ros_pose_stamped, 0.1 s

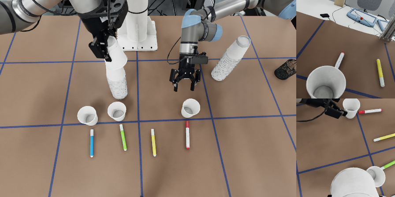R 446 -98 363, 9 21 -97, 96 -29 2, 72. L 508 208 151, 75 -6 -66, 12 -97 22, 87. Camera 840 -15 825, -41 7 -91, 6 100 5
right_pose: {position: {x: 0.4457, y: -0.0982, z: 0.3630}, orientation: {x: -0.797, y: -0.594, z: -0.097, w: 0.058}}
right_gripper: {position: 0.0722}
left_pose: {position: {x: 0.5079, y: 0.2078, z: 0.1510}, orientation: {x: 0.906, y: 0.101, z: 0.404, w: 0.078}}
left_gripper: {position: 0.0873}

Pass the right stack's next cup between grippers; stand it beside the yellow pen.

right_pose: {position: {x: 0.4644, y: -0.0908, z: 0.3771}, orientation: {x: -0.771, y: -0.569, z: -0.243, w: 0.147}}
right_gripper: {position: 0.0712}
left_pose: {position: {x: 0.4891, y: 0.1482, z: 0.2429}, orientation: {x: 0.880, y: 0.135, z: 0.361, w: 0.277}}
left_gripper: {position: 0.0876}
